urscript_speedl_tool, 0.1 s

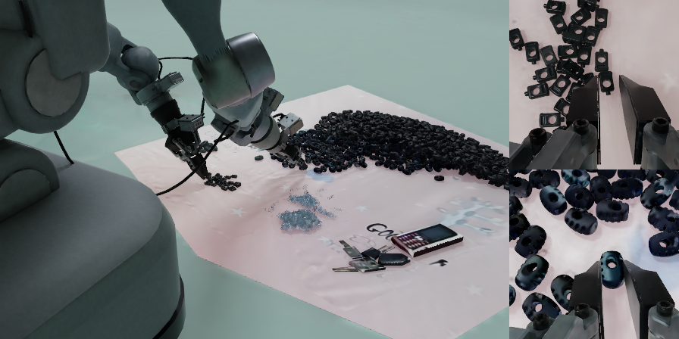R 114 700 1326, 54 72 45, 65 -1 -76, 14. L -125 686 1257, 51 79 -34, -55 0 -83, 13. Camera 711, 0 47 88, 100 1 0

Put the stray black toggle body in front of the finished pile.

speedl(in_tool([0.000, 0.000, 0.000, 0.00, 0.00, 0.00]), a=5) # right
rq_move(255) # right
speedl(in_tool([0.006, 0.000, 0.001, 0.00, 0.00, 0.00]), a=5) # left
rq_move(222) # left
